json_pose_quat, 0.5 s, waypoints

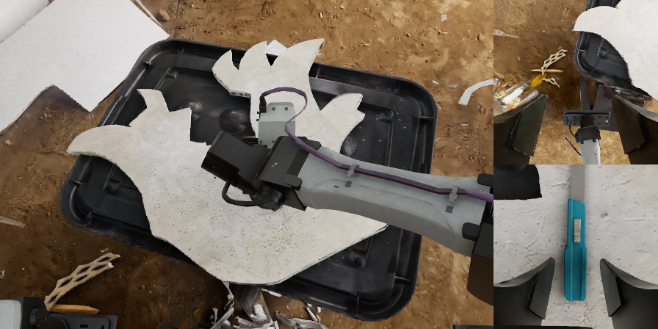R 289 2 63, 65 -6 -76, -4 -100 4, 60. L 278 447 302, 47 -1 -88, 0 -100 1, 87. Camera -1 0 709, 44 8 -90, 3 -100 -8
{"right": {"position": [0.289, 0.002, 0.063], "rotation": [0.026, 0.938, -0.010, 0.346], "gripper": 0.060}, "left": {"position": [0.278, 0.447, 0.302], "rotation": [0.004, 0.971, 0.002, 0.241], "gripper": 0.087}}

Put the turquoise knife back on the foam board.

{"right": {"position": [0.257, -0.044, 0.159], "rotation": [0.021, 0.937, -0.009, 0.348], "gripper": 0.061}}
